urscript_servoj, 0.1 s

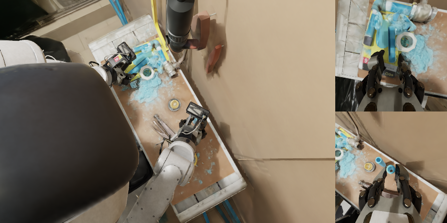R joints -93 -81 59 -117 -89 -3 53, 372 4 109, 62 45 -64, 59 -81 0, 22. L joints 129 -57 -77 -127 61 40 -25, 236 292 36, 63 14 -77, 23 -97 0, 34. Camera 213 -76 1070, 8 15 -99, 90 -45 0
servoj([-1.6147, -1.4207, 1.0328, -2.0370, -1.5473, -0.0570, 0.9282]) # right
rq_move(208) # right
servoj([2.2556, -0.9962, -1.3417, -2.2211, 1.0617, 0.6928, -0.4355]) # left
rq_move(184) # left

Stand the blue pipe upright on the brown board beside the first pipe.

servoj([-1.6200, -1.4167, 1.0337, -2.0252, -1.5479, -0.0564, 0.9137]) # right
rq_move(242) # right
servoj([2.2465, -1.0539, -1.3499, -2.1728, 1.0916, 0.6413, -0.4306]) # left
rq_move(182) # left
